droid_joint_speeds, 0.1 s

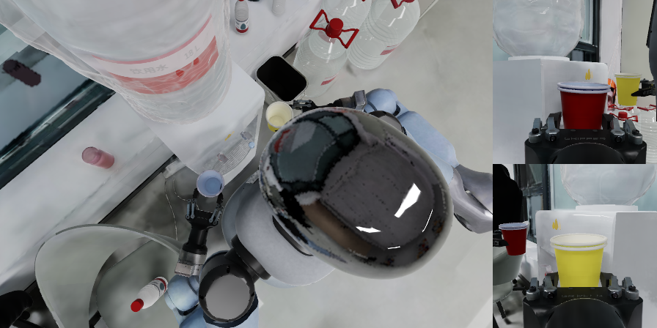R joints -134 71 76 138 43 11 -62, 197 -172 745, 62 77 -15, 78 -62 1, 61. L joints 136 -58 -60 -139 -38 -23 49, 195 105 750, 54 -84 -1, -84 -54 -2, 58. Camera 75 80 1467, 13 -12 -98, -70 -71 0

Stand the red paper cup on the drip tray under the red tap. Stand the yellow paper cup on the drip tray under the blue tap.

[-0.06, 0.84, -0.91, -0.09, -1.01, 0.50, 0.46, 0.43, 0.02, -0.93, 0.87, 0.16, 1.10, -0.40, -0.53, 0.46]
